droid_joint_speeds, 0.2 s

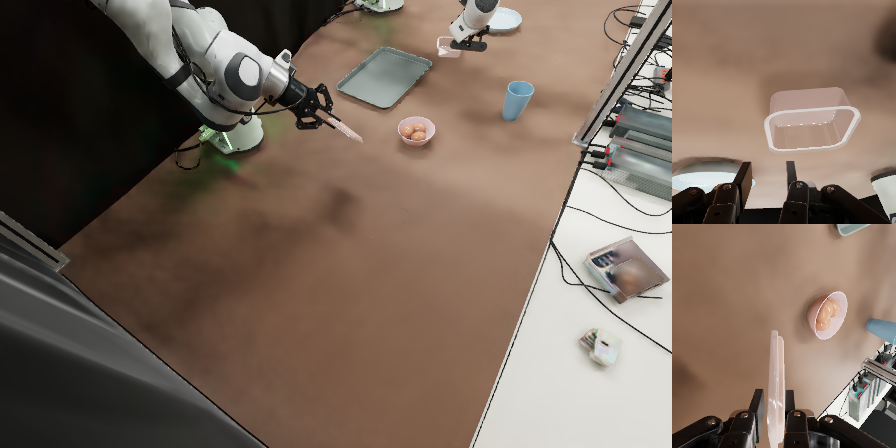R joints -135 34 105 -159 -147 195 -38, 367 -489 205, 57 41 -71, 25 74 63, 20. L joints -36 46 -6 -82 23 84 23, 467 267 101, -29 66 -69, -94 -35 6, 33. Camera 853 -1124 863, -36 44 -82, 83 55 -8

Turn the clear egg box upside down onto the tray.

[0.00, 0.00, 0.00, 0.00, 0.00, 0.00, 0.00, 1.00, -0.13, 0.43, 0.11, 0.37, 0.13, -0.47, 0.02, 0.65]
